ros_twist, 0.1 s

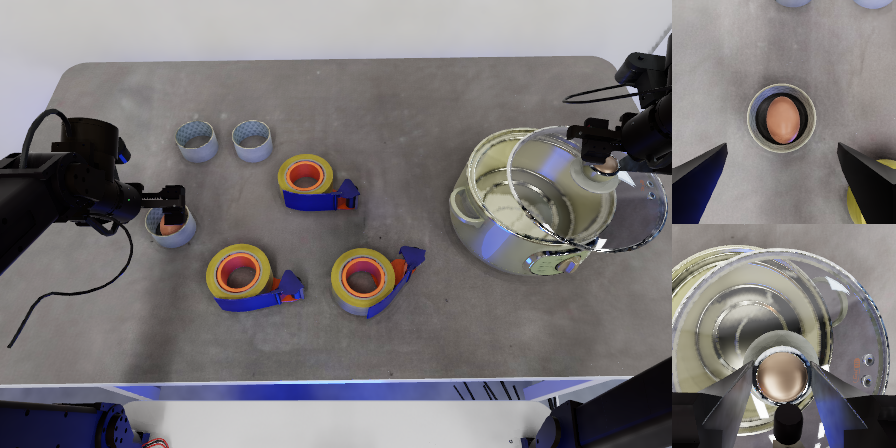R 375 -388 222, 34 -6 -94, -19 -98 -1, 46. L 346 315 112, 40 1 -91, 3 -100 0, 89. Camera -8 -4 687, 51 1 -86, 2 -100 0

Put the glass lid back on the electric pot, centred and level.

right_twist: {linear: {x: 0.066, y: 0.106, z: -0.005}, angular: {x: -0.03, y: -0.02, z: 0.23}}
right_gripper: {position: 0.002}
left_twist: {linear: {x: 0.000, y: 0.000, z: 0.000}, angular: {x: 0.00, y: 0.00, z: 0.00}}
left_gripper: {position: 0.090}
